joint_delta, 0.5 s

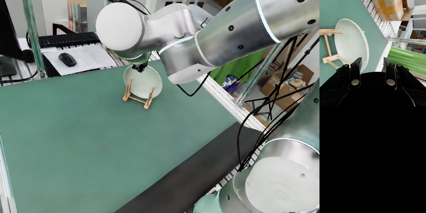R joints 16 -8 2 135 -78 42 41, 615 -41 245, 50 -59 -63, 40 -49 77, 45. Camera 32 416 718, 49 -53 -69, -55 -81 23

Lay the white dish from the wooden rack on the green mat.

R494485492501480508516501
